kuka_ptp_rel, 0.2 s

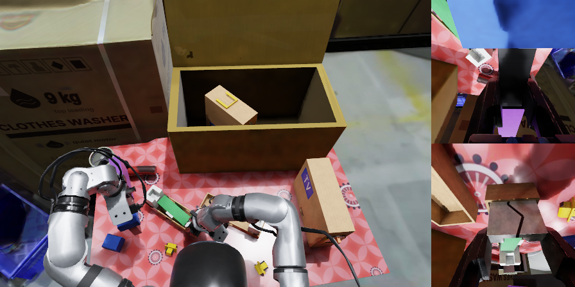R joints -105 -21 100 5 -55 -34 26, 256 73 59, 21 34 -92, -84 55 1, 53. L joints -130 79 -124 29 -1 -69 -63, 290 267 190, 15 6 -99, -37 93 0, 22. Camera 3 0 899, 55 1 -83, 0 -100 0

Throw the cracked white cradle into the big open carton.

R: PTP_REL {A1 0.63, A2 -3.62, A3 -0.08, A4 -5.83, A5 0.04, A6 1.44, A7 2.43}
R: GRIP(11.7)
L: GRIP(0.0)
